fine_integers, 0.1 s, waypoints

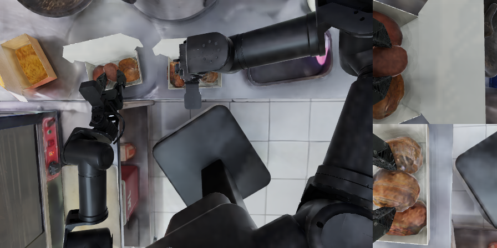R 343 -204 52, 1 0 -100, 52 85 0, 57. L 502 47 48, 69 -29 -67, -38 -92 0, 40. Camera 255 -169 875, -7 11 -99, -55 -84 -5
34283,-20423,5208,8451,30151,18,5694,50208,4651,4795,26777,-5312,11982,4036

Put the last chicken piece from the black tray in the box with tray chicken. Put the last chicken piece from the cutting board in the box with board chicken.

34047,-20358,5141,8368,30222,-4,6893,50197,4719,4723,26790,-5299,11978,5238
